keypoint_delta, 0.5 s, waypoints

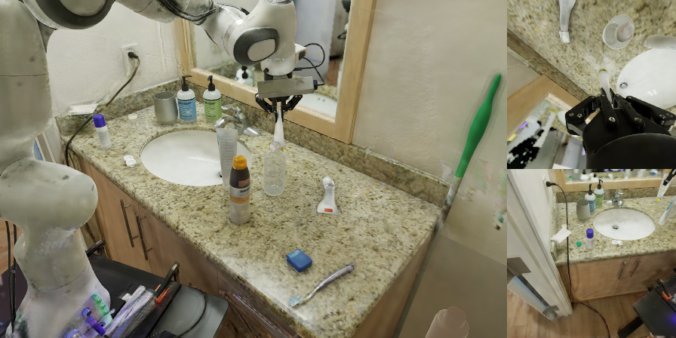R 74 467 960, 7 97 24, -100 8 -3, 14. Camera 650, 0 56 83, 100 0 0

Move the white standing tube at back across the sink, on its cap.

R307505580487500504513498504
